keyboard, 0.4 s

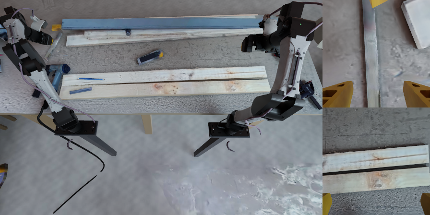R 429 613 545, 1 88 48, 100 0 -2, 94. L -666 839 779, 10 90 42, 97 1 -25, 52. Camera 924, 2 92 39, 100 -2 0

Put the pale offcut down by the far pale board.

L> a2 f6 x1
